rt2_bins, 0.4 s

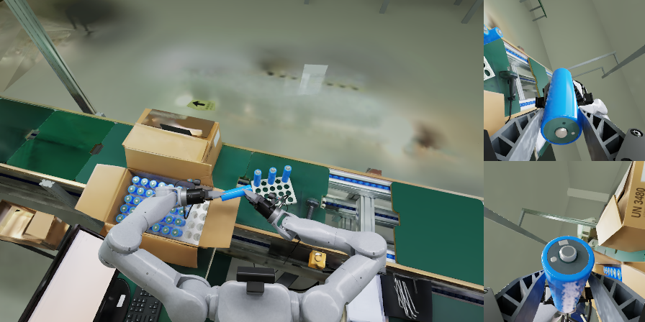R 444 56 346, 53 83 20, 25 7 -96, 39. L 418 143 346, 15 -99 -5, -33 -10 94, 39. Camera -82 30 1354, 56 4 -83, 6 -100 0

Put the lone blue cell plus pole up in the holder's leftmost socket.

0 127 129 128 128 128 128 255 128 128 128 129 128 128 89
